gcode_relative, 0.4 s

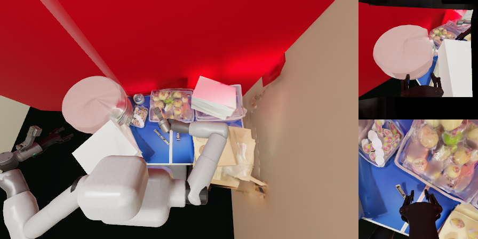R 395 -24 109, 29 16 -94, 55 -84 3, 36. L 264 542 334, 69 -39 -61, -49 -87 0, 72. Camera 116 -165 1126, 30 2 -95, 4 -100 -1

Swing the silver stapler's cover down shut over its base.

T1 G91 G1 X-41.9 Y59.6 Z-12.6 A-1.6 B4.4 C14.4 S36.2
